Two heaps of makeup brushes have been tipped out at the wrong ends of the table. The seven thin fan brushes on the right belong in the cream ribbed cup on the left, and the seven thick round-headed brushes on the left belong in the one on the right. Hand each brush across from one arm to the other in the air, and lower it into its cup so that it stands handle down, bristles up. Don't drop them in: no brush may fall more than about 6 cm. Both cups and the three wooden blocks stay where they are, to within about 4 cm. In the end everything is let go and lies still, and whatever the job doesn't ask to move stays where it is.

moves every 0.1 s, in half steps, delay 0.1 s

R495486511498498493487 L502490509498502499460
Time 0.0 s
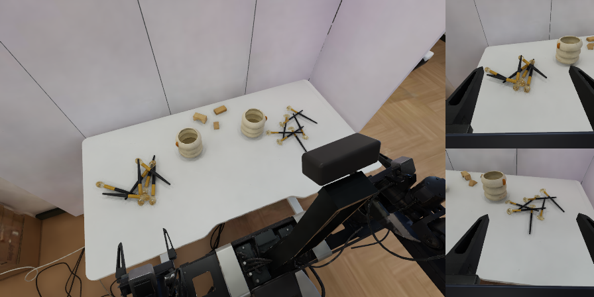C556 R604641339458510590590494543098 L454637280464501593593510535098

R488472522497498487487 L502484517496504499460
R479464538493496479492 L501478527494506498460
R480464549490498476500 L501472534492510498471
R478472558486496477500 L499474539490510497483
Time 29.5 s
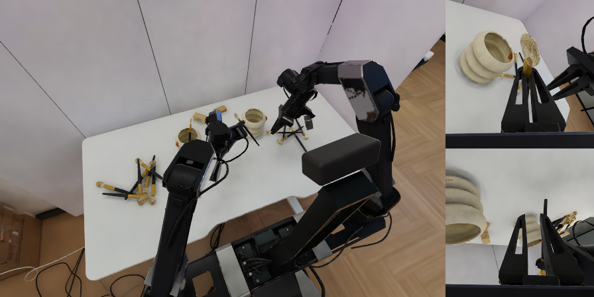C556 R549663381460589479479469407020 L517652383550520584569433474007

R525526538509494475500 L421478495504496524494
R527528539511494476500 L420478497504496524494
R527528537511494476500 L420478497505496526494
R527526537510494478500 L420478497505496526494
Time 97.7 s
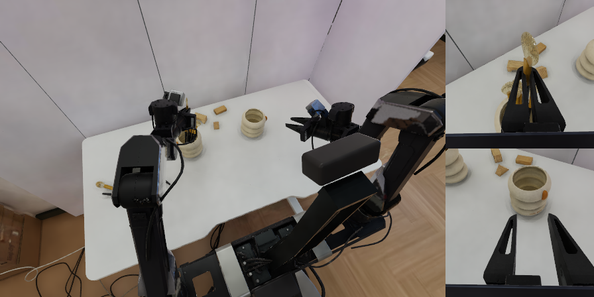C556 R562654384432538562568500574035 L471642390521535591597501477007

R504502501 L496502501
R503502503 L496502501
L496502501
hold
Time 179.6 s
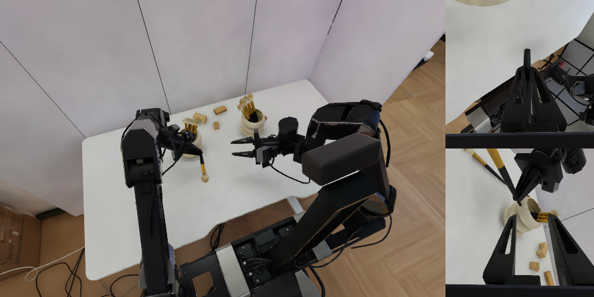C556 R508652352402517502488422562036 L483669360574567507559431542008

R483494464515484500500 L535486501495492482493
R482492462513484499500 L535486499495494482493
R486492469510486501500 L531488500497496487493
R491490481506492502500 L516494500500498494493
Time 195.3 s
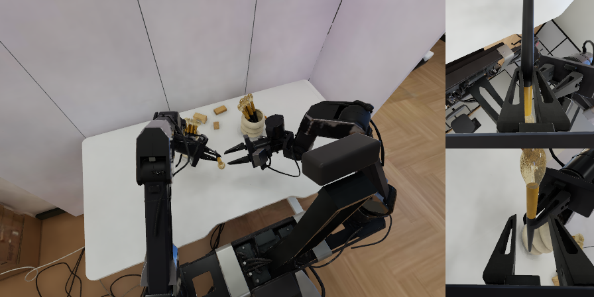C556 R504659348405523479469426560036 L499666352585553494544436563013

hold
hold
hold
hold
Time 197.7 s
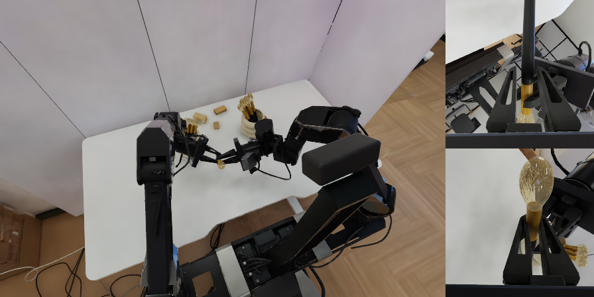C556 R496661346405523479469425559013 L499665351585552493544437564025

R519490516493508502490 L465482505
R529484529485516502490 L478494506
R542480545481526501490 L487498501
R546476552479532500490 L488496497
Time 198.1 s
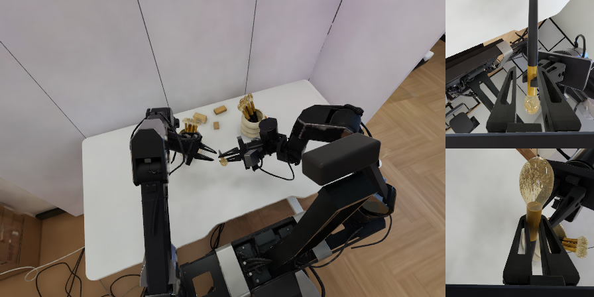C556 R500659350403521486475431568013 L494662352585552494543436564025

R547474555477532502490 L485494496
R549472557479532502490 L482492497
R548474559479532502490 L480490499
R546472558479530502490 L478490496
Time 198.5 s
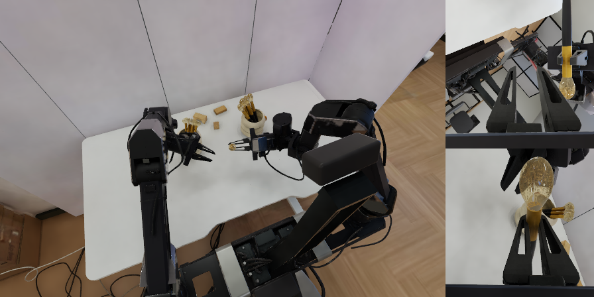C556 R509654360402519504492444582013 L492661351586551493543437564025

R544474560479530502490 L478490496
R543474562479530502490 L478490496
R541476563479530500490 L478490496
R541476563479530500490 L478490496
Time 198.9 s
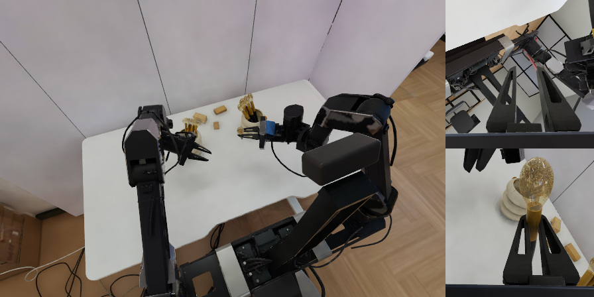C556 R517650371404520520510458590013 L489658350586551494543436564025

R538474565481528503490 L478490496
R535474568482528503490 L478490496
R533476569483528502490 L478490496499500502540
R531474569483526502490 L478492496499500502540
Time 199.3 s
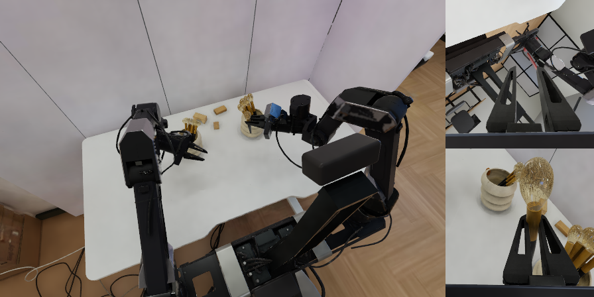C556 R523646383409523534527471592013 L486656349585552494543437564038

R531472569482526503490 L478492496499500502540
R530474571482526503490 L479490494500500500540
R525478573483526502490 L481490493502496501528
R516484548489518501490 L487492496501498502512
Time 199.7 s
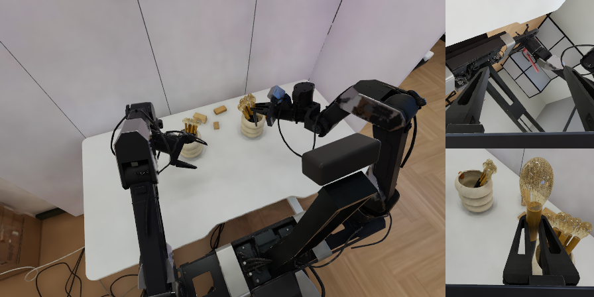C556 R528642396416528546543484589013 L483654348585552495542436565096

R507488521498506501490 L492496498
R503496503 L496500499
hold
hold
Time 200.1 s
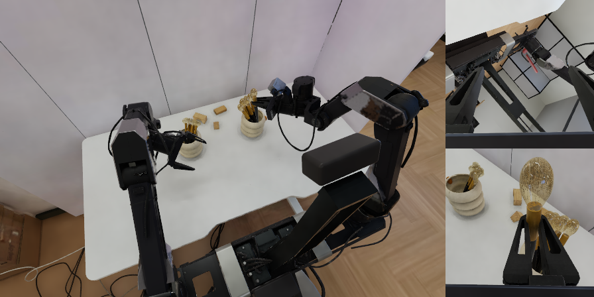C556 R528641399417528548545485588013 L482654347585552496542436565097

hold
hold
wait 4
R501498513498506499490 L498500501
R502498523494510500490 L496498501
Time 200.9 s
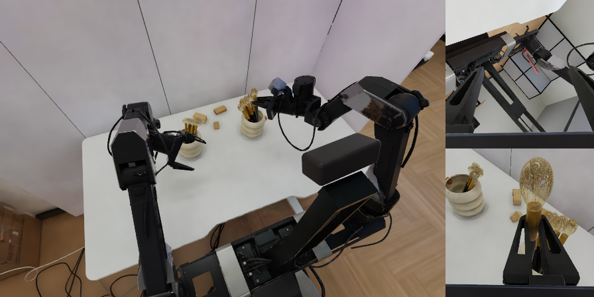C556 R529641399417529548546486588013 L482654347585553496543436564097

R502496538491514502490 L492496500498502499500
R502496546489516501490 L492496498500498500500
R500500531494510500490 L496496499
R499500512
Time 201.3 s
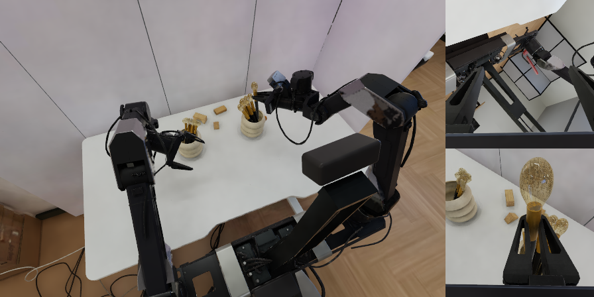C556 R529640406421531553553491584013 L481653347585553497542436564097

hold
R501504502
R499504502
R499504502
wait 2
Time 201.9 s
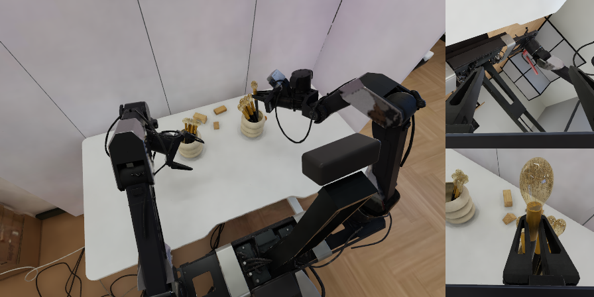C556 R529640406421531553554492584013 L481653347585553497542436564097

hold
R501500513496506499490 L498498499499504498500
R500500523492508498490 L499500498501500498500
R500498516496504499490
R500498508
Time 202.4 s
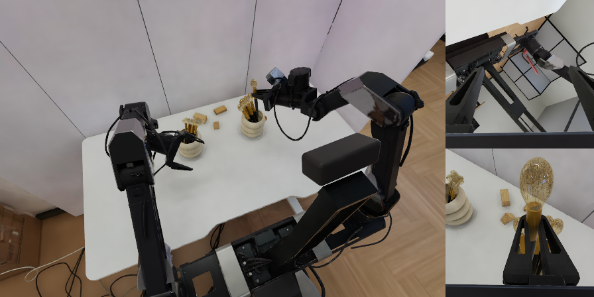C556 R529640409423533555556494582013 L481654347585553497542436565097

hold
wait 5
R498508516494508500490
R493518533487514501490
R494544523490508499490
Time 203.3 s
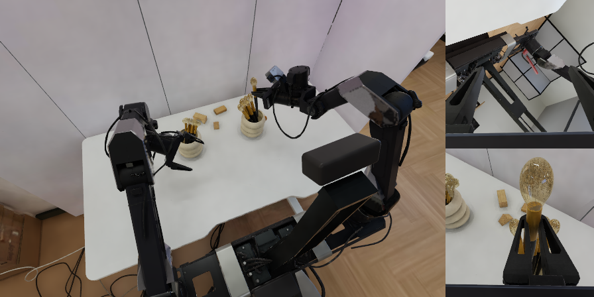C556 R529641412426535558561497579013 L481654347585553497542436564097

R498564508493502496490
R505580495494500492490
R506580493494500492490
R506572493496500493490
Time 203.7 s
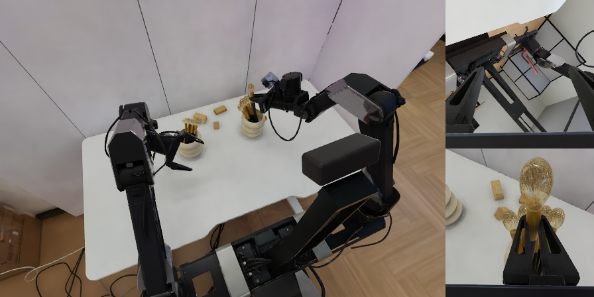C556 R529654413428539557562499579013 L481654347585553497542436564097

R504564495495500495490
R502554494
R502546494497500495490
R502530494497500495515
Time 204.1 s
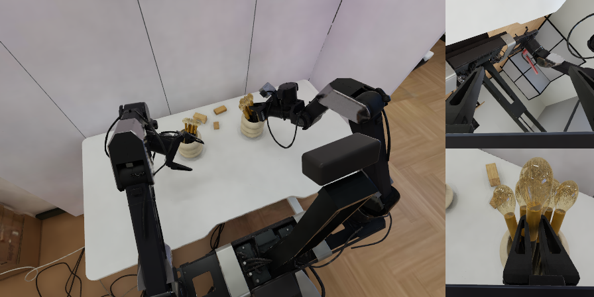C556 R530664413430543557562498578013 L481654347585553497542436565097

R499510496501498498515
R499500496500498500513
R499500496
R499502496
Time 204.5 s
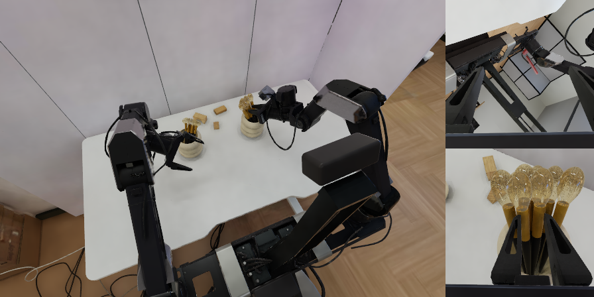C556 R530666413430543557562498578027 L481654347585553497542436564097

R497500495
hold
R510486488
R522474479
R537458471
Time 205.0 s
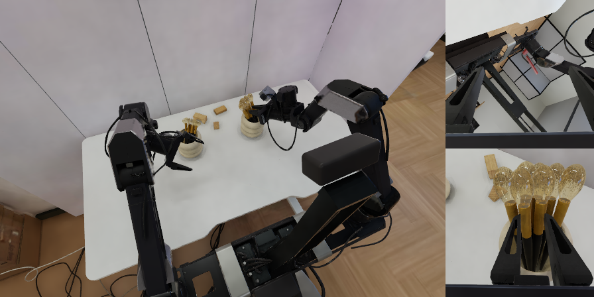C556 R531664410430544556562498579027 L481654347585553497542436564097

R546452469
R551450466502502501540
R549448466502502501540
R542456468500500500540
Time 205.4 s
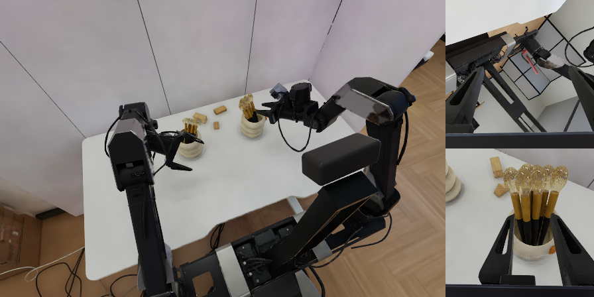C556 R540655403430543556562498579060 L481654347585553497542436564097

R536462475500500500538
R524480488500502500525
R511492497500502500511
hold
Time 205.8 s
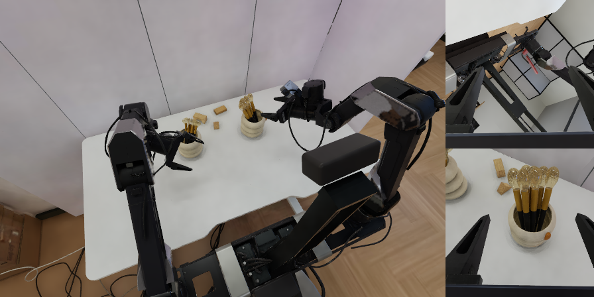C556 R544649400430543557562498579097 L481654347585553497542436564097

hold
R503502503
R503502503
R501502502
hold
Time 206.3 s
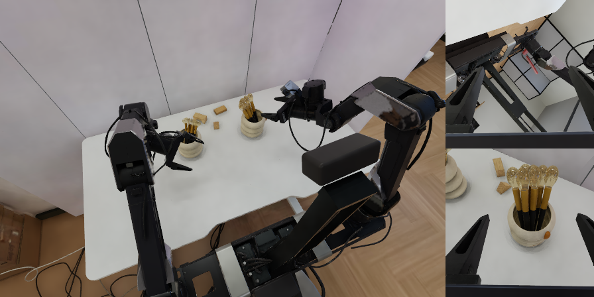C556 R544650400430543557562498578097 L481654347585553497542436564097

hold
hold
hold
hold
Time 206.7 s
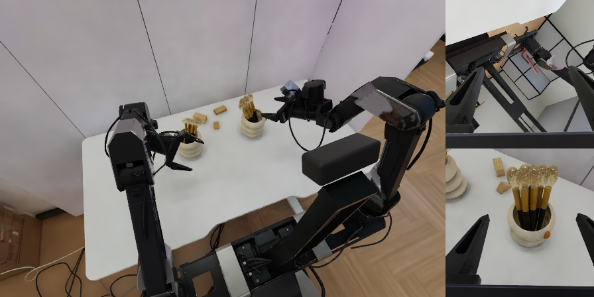C556 R544650400430543557562498578097 L481654347585553497542436564097

hold
hold
hold
hold
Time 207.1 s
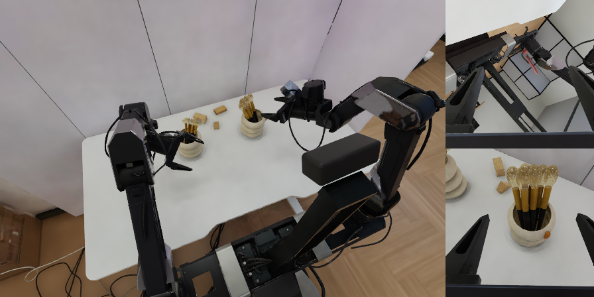C556 R544650400430543557562498578097 L481654347585553497542436564097

hold
hold
hold
hold
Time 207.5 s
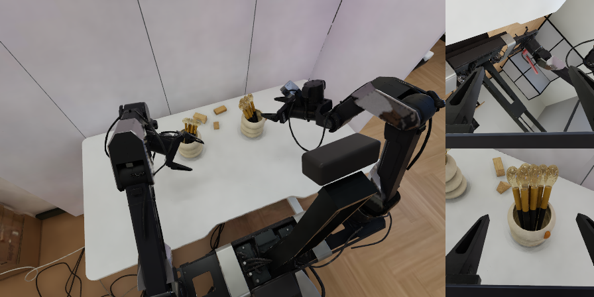C556 R544650400430543557562498578097 L481654347585553497542436564097

done
